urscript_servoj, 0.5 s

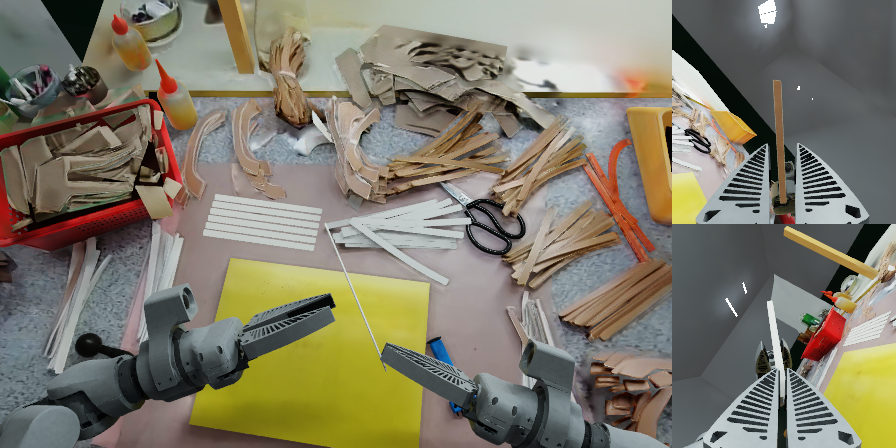R joints -90 -29 1 -91 65 -49 58, 464 -47 174, 36 92 15, 50 -5 -87, 7. L joints 75 44 23 -84 -80 28 -60, 506 44 217, 32 -92 21, -64 -4 76, 33. Camera 316 -8 834, 45 6 -89, 5 -100 -4
servoj([-1.5682, -0.5131, 0.0131, -1.5834, 1.1431, -0.8508, 1.0166]) # right
rq_move(240) # right
servoj([1.3113, 0.7612, 0.4039, -1.4609, -1.3942, 0.4926, -1.0460]) # left
rq_move(184) # left

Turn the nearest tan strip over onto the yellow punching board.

servoj([-1.5801, -0.5114, 0.0233, -1.5923, 1.1537, -0.8510, 1.0162]) # right
rq_move(247) # right
servoj([1.2918, 0.7462, 0.4163, -1.4349, -1.3850, 0.4953, -1.0655]) # left
